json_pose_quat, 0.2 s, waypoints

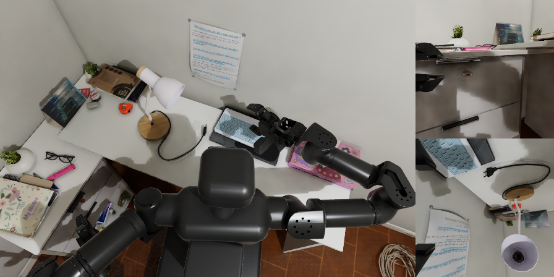R 401 -106 217, 61 71 -35, 27 23 93, 101. L 12 587 -46, 74 64 -18, -15 -10 -98, 24. Camera -164 47 1064, 47 1 -88, 3 -100 1
{"right": {"position": [0.401, -0.106, 0.217], "rotation": [0.186, 0.306, 0.763, 0.538], "gripper": 0.101}, "left": {"position": [0.012, 0.587, -0.046], "rotation": [0.587, -0.694, 0.329, -0.258], "gripper": 0.024}}

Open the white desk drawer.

{"right": {"gripper": 0.102}, "left": {"position": [0.013, 0.590, -0.045], "rotation": [0.593, -0.690, 0.312, -0.272]}}
